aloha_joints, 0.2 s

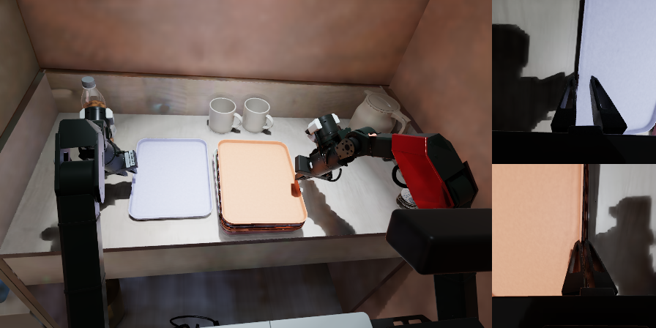R joints 23 133 -94 28 6 29, 438 -117 90, 37 26 -89, -1 -96 -28, 2. L joints 5 135 -91 24 -16 -5, 489 348 43, 42 -19 -89, 11 -96 26, 17. Camera -123 189 719, 68 -18 -71, -11 -98 14
[0.094, 2.364, -1.593, 0.424, -0.283, -0.080, 0.17, 0.393, 2.314, -1.633, 0.487, 0.107, 0.505, 0.02]

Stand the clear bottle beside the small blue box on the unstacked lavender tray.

[-0.013, 2.135, -1.350, 0.300, -0.122, -0.253, 0.59, 0.393, 2.314, -1.633, 0.487, 0.107, 0.505, 0.00]
